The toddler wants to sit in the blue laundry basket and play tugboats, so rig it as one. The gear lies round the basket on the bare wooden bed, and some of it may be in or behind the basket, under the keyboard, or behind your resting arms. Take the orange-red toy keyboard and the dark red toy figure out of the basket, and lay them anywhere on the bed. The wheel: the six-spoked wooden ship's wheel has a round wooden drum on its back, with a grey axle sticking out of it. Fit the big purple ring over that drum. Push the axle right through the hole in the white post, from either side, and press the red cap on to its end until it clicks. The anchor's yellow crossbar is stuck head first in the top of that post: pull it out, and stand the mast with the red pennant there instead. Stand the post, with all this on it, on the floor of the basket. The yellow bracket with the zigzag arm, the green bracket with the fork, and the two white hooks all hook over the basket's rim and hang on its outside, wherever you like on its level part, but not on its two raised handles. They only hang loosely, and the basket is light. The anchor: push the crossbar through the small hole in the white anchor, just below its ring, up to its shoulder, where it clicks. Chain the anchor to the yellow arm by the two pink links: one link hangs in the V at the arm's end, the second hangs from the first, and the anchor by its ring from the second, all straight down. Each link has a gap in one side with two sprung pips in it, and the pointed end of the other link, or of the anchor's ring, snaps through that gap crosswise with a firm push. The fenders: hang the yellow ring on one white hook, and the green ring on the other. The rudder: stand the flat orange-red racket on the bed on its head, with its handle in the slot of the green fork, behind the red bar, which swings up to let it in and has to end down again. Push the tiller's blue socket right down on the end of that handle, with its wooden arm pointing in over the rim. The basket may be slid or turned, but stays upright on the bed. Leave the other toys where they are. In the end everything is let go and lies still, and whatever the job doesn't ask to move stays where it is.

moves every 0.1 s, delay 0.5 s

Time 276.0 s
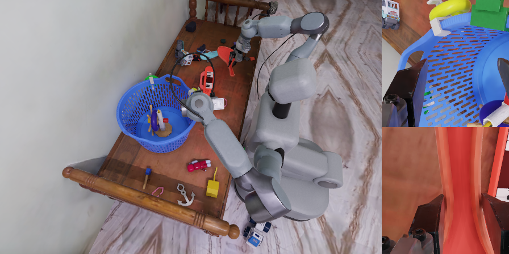C559 R570745524475597499403475496026e655636476 L508681396503570571511571430048e556654272

R487493481500501504490 L500500501504495496500
R488494480499501503490e506502497 L501500503503495496500
R482492475499503504490e505501497 L499498506504492494500
R478491469499502505490 L500499507505491493500
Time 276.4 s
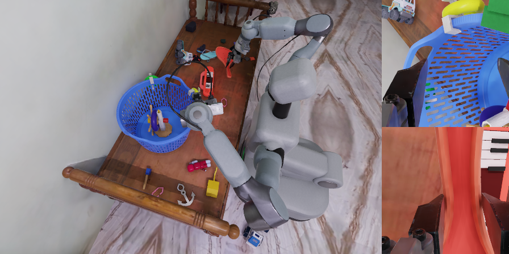C559 R562740514469595499405469501026e660637473 L507680396502563578523576439048e557660267

R487494480499500503490 L501500505503495496500
R487493481500501503490 L501500505502495497500
R482489475499503505490 L499497508503492495500
R480487470499502505490 L501498510503491494500
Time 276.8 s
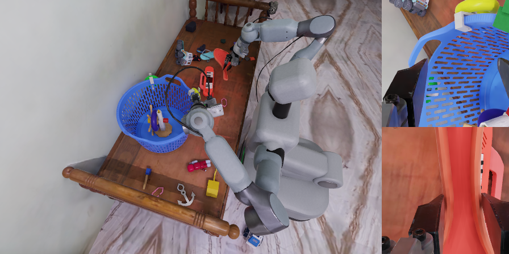C559 R556737504463593499407463505026e661637471 L506680397498557582535577447048e558663265

R488492482 L501500506501494496500
R488490482500500503490 L501500507501494496500
R483486476499502504490 L499498509503492494500
R480484472500502505490 L501499510503491494500
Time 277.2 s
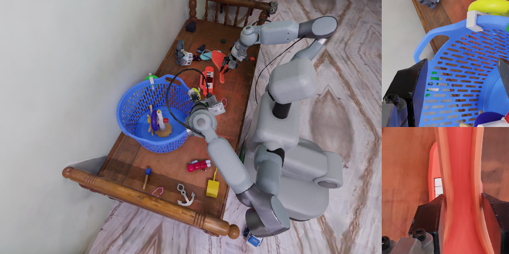C559 R550735497459591499409459508026e662636469 L506679400494554584543577453048e559663264

R488490482500501503490e502501499 L501501506502494497500
R489490482500501503490e502501500 L502502502
R484484476499502504490
R481481472500501504490
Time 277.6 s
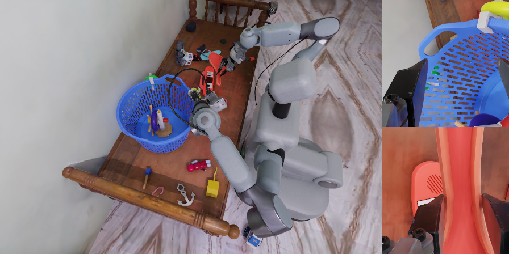C559 R544730488454589499412454512026e662635467 L505677403488551585554575462048e560663264

R488488483
R489488483500501503490
R485483478499503504490
R482480474500502505490e497497496
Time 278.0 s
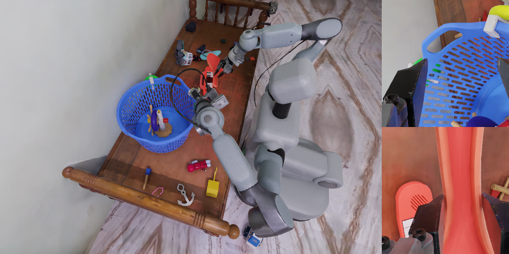C559 R538725479449586499415450515026e662634465 L505678404485550585558574466048e560662264

R488488484500500503490e498499501
R488488482499500503490
R484483477499503505490
R481479474500503506490
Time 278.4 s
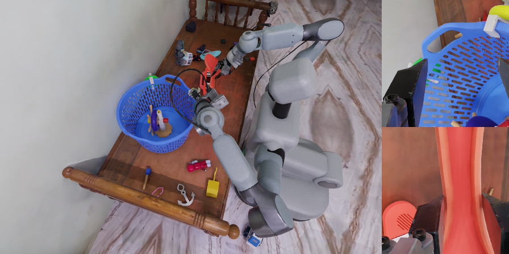C559 R533719471445584500418446519026e661632463 L505678404485550585558574466048e560662264

R489488483
R488488484500501503490e495497499
R483483478499503505490e493496497
R481479473499502506490
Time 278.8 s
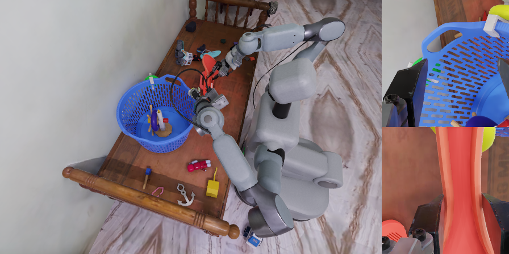C559 R527713463440580501422441522026e660631461 L505678404485550585558574466048e560662264

R488487483500501503490
R488487483500502504490
R484483478499503506490
R483481475500502506490
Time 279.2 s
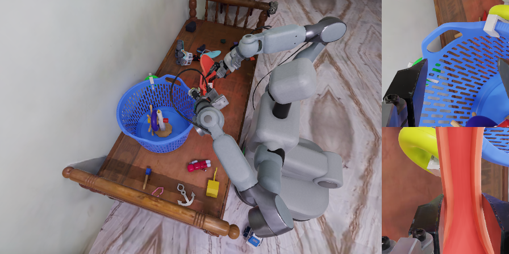C559 R521707455435576502427437526026e658629458 L505678404485550585558574466048e560662264

R488487483500502504490
R490489486500501503490e494497497
R490490486499501503490e494497498
R490490485499501504490
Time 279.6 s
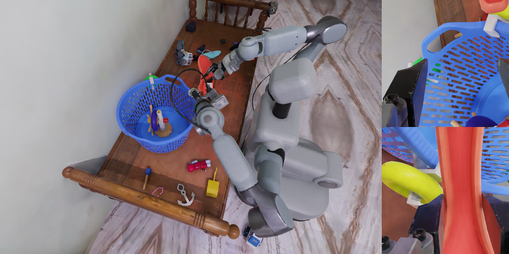C559 R515701447430572504432433530026e655627455 L505678404485550585558574466048e560662264

R492492489500501503490
R494493491500501502490
R495494492
R495495493500501502490
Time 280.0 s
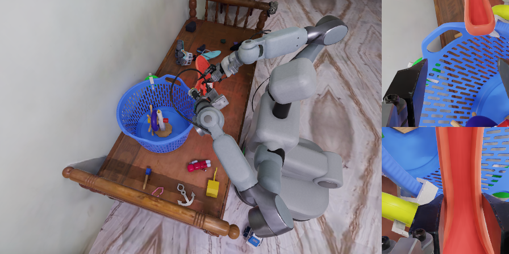C559 R511696441427568505437430532026e653626452 L505678404485550585558574466048e560662264

R495495493
R496496493
R495495493500500501490
R497497495
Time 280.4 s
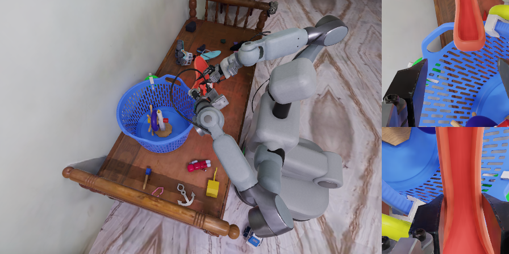C559 R509693437425566506440428534026e652625450 L505678404485550585558574466048e560662264

R499499497
hold
hold
hold
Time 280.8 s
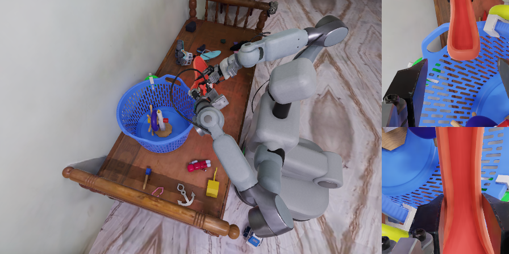C559 R507692435424564507441427535026e651624448 L505678404485550585558574466048e560662264

hold
hold
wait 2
L497507507
L494514514
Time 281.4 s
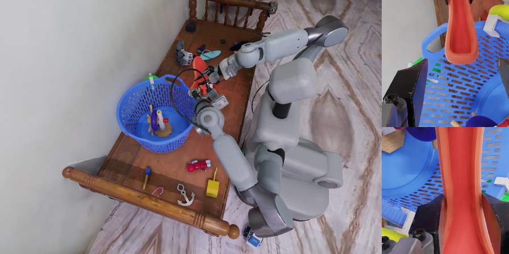C559 R507691435424564507442427535026e651624448 L505678404485550585558574466048e560662264

L495518517500500499500
L497515515
L498512512
L499508507
L500506506
L500505508
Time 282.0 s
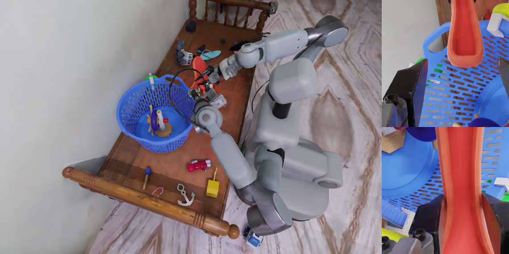C559 R507691435424564507442427535026e651624448 L503682409484549586558575468048e558661266

L500506508
L500505507
L500505507
L501504508
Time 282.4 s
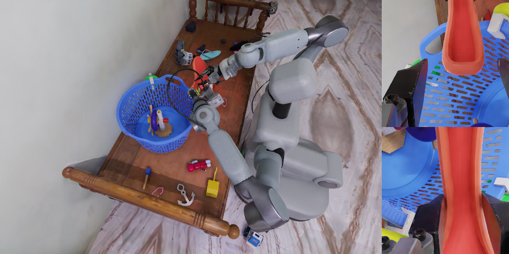C559 R507691435424564507442427535026e651624448 L502684412484549586558575468048e556659268

L501504507
L501502504
L501501502
L501500501500500500460
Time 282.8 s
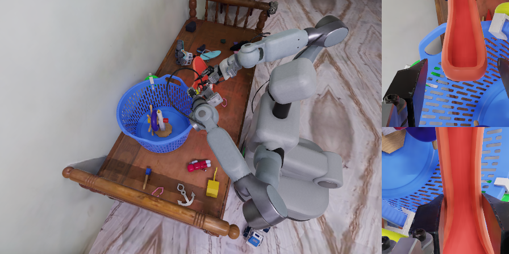C559 R507691435424564507442427535026e651624448 L501686414484550585558575468048e555658270

L501500501500500500460
L501500501500500500463
L501500501500500500471
L501500501500500500471
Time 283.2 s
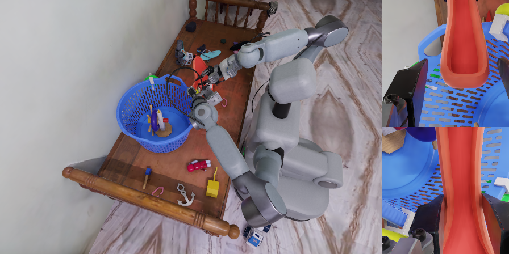C559 R507691435424564507442427535026e651624448 L501687416484550585558574467042e554657271

L501500501500500500471
hold
hold
hold
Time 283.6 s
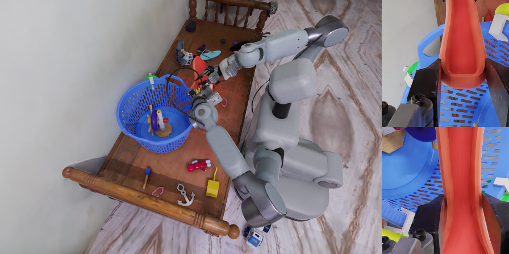C559 R507691435424564507442427535026e651624448 L501687416484550585558574467029e554657271

hold
R500500500500500500514
R500500500500500500513
R500500500500500500511
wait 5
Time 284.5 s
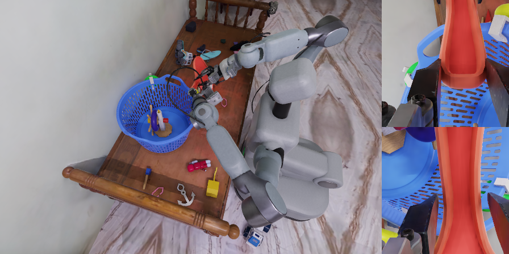C559 R507691435424564507442427535038e651624448 L502687416484550585558574467029e555656271

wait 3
R511490499 L503495502500503507490
R523481498 L505491504499505514490
R516483498 L506493504499503510490
R514481504 L506495504499503510490
R518476510 L506494504499504513490
R515474510e523511495 L507494504499504512490
R511476515e517508494 L507494504498504512490
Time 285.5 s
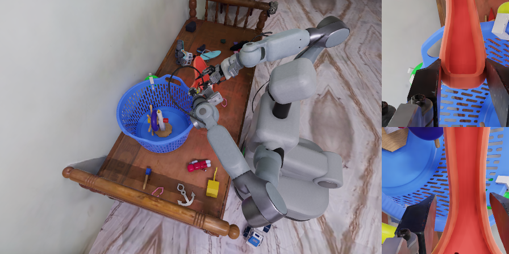C559 R511688434424565507441427535038e655626448 L502685417482549586550580465029e555656271

R509474522 L507493504498504513490
R506475521 L507493504499504512490
R506475520 L507495504499505512490
R507474522 L508494504499505513490
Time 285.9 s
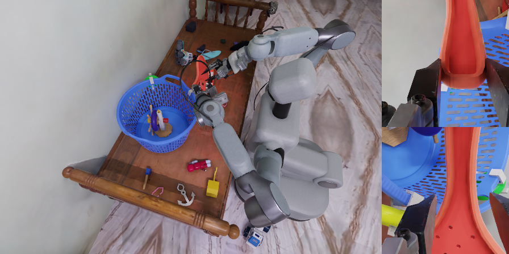C559 R518680437424565507441427535038e663629449 L504682418479547586535586462029e557655271

R506475521 L508494504499504511490
R503486511 L510494504498506513490
R500495503e502500494 L512494505497508516490
Re502499493 L515494505497509516490
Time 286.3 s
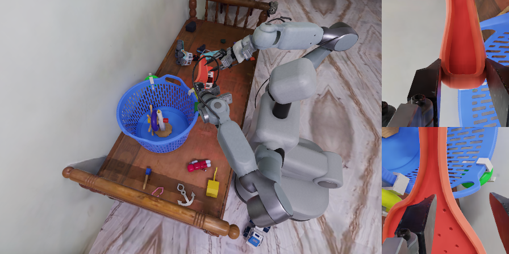C559 R521672445424565507441427534038e667632449 L506680420476544586517590459029e558654271

L516495505497510516490
L516496504497511516490
L517497504497511515490
L518498504497511514490
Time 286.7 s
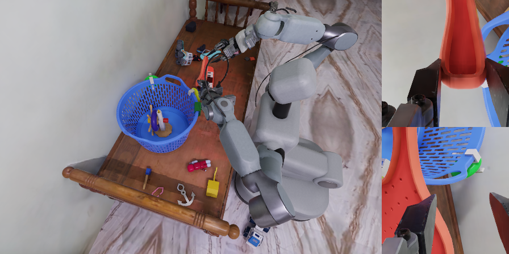C559 R523665450424564507441427535038e669633450 L509677421474541587495590456029e559654270

L519498503496512514490
L519499503496513514490
L518499503496513513490
L518501503495512512490
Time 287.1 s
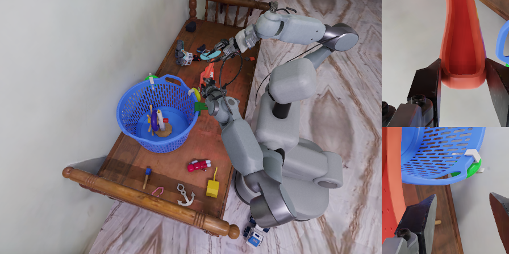C559 R523665450424564507442427535038e669633449 L515675423479540589468583455029e560654270

L518500503495512513490
L518503503495513513490e491501504
L517505502495513512490e489501505
L516509502494513511490
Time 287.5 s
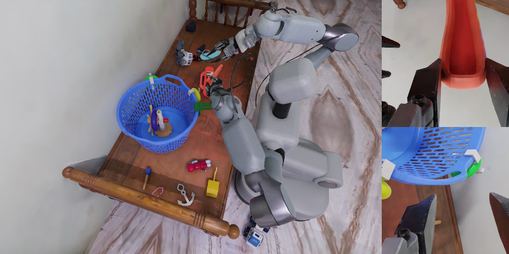C559 R523665450424564507442427535038e669633449 L524674425487542590444571458029e559654271

L515511501493512511490
L513516500491512511490
L512519500490512511490
L510524500490512510490
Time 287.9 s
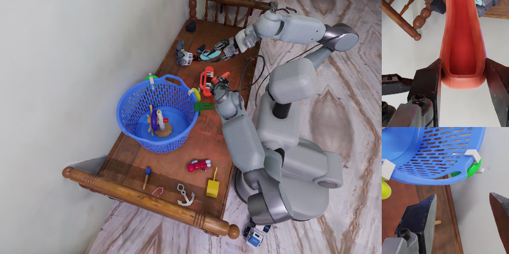C559 R523665450424564507442427535038e669633449 L532676426495548588424555466029e557653272

L510528498489511510490
L505533496487509509490
L501535494487508509490
L499524495492505505490
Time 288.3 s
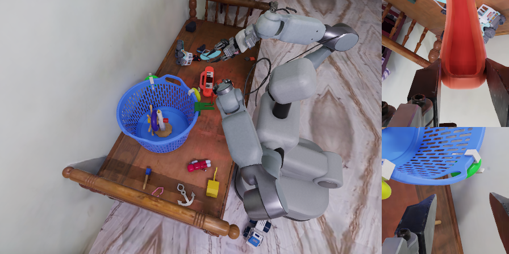C559 R523665450424564507442427535038e669633449 L538682426502559581411537475029e557649277

L501522496492505504490e513484517
L502526496491506506490e514482521
L500525496491505506490
L501515497495503503490
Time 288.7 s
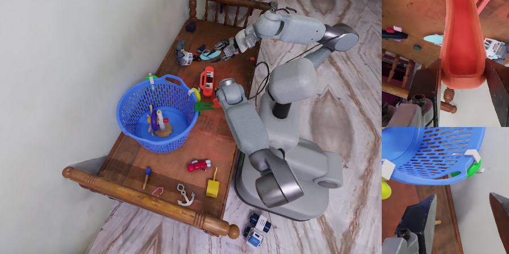C559 R523665450424564507442427535038e669633449 L541696425505573568403521485029e564638286

L502513498496502502490e514488515
L502514498495503502490e520485519
L500514497495503503490
L499510498497502503490
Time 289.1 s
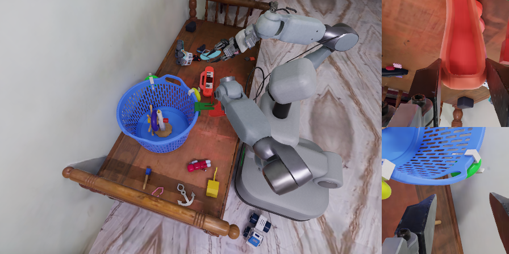C559 R523665450424564507442427535038e669633449 L542705423505580560401513490029e568632292

L500509499497502502490e517490515
L501510499497502502490e523487520
L498508497497501503490
L499508497497501502490
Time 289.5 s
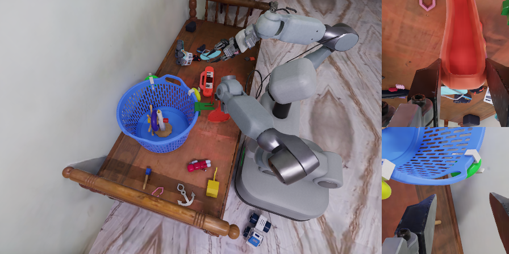C559 R523665450424564507442427535038e669633449 L543710423505584555401510494029e572628298

L500507498497501501490e517492516
L501505499e517493514
L497501498
L498500499
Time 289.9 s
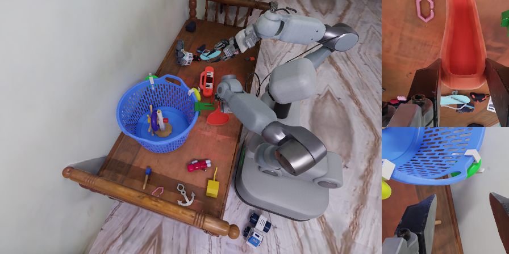C559 R523665450424564507442427535038e669633449 L543713422504586551400507496029e577625304

hold
hold
L496499500500501500490
L494499499499501499490
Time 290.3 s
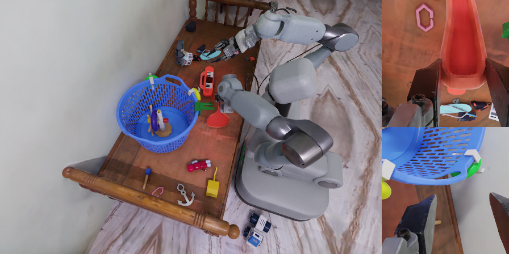C559 R523665450424564507442427535038e669633449 L543715422504587549400506497029e581623307

L492498500499500497490e502496513
L492498500498500497490e505495516
L489497499
L491497500499501499490
L492500500
L492500500e503497511
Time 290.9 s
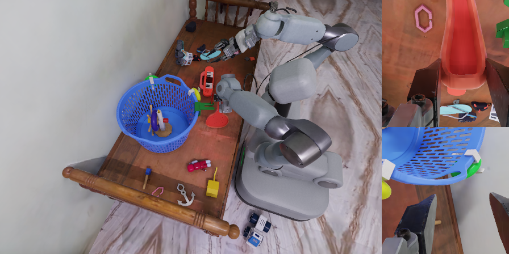C559 R523665450424564507442427535038e669633449 L542714422507587548400509498029e580623309

L492500500e506496512
L491500499
L491499500
L493500500499500499490
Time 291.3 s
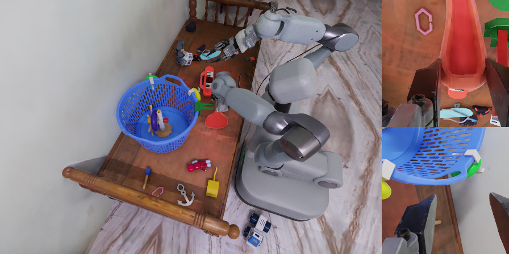C559 R523665450424564507442427535038e669633449 L539713422508588546400509499029e580622312

L492501500
L492501500
L492501500e499499506
L492501500e499499506
